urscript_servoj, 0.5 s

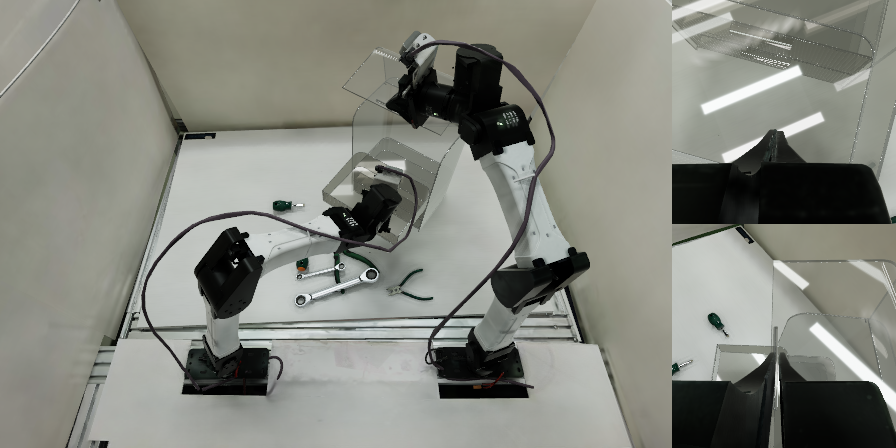R joints 18 99 124 -42 -30 -19, 415 -84 447, 63 73 -25, 77 -61 19, 3. L joints -56 108 82 -12 -26 -21, 342 -80 157, 77 -33 -54, -38 -92 2, 0. Camera -184 13 956, 53 2 -85, 0 -100 -3
servoj([0.3136, 1.7275, 2.1690, -0.7294, -0.5218, -0.3285]) # right
rq_move(246) # right
servoj([-0.9708, 1.8853, 1.4350, -0.2127, -0.4566, -0.3642]) # left
rq_move(255) # left

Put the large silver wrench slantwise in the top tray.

rq_move(255) # right
servoj([-0.9640, 1.6512, 1.2974, -0.3714, -0.3527, -0.2703]) # left
rq_move(213) # left
